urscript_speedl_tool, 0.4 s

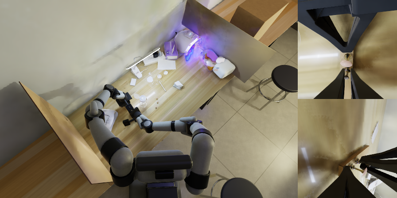R -130 1159 454, -53 53 66, -34 -84 41, 0. L -155 1145 485, 20 97 -10, -82 12 -56, 8. Camera 1174, 0 91 42, 100 0 0

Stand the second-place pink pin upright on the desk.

speedl(in_tool([0.000, 0.001, 0.001, 0.00, 0.00, 0.00]), a=5) # right
rq_move(255) # right
speedl(in_tool([0.004, -0.005, -0.027, -0.01, -0.01, 0.00]), a=5) # left
rq_move(244) # left
